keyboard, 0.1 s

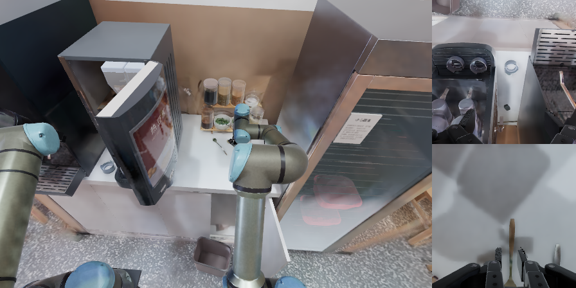R 162 914 858, 4 99 16, -84 12 -53, 22. L -557 525 500, 2 86 51, -100 0 4, 88. Camera 969, 2 73 69, 100 -3 0

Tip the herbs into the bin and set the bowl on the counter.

R> a12 r14 w12 i3 q1 j2
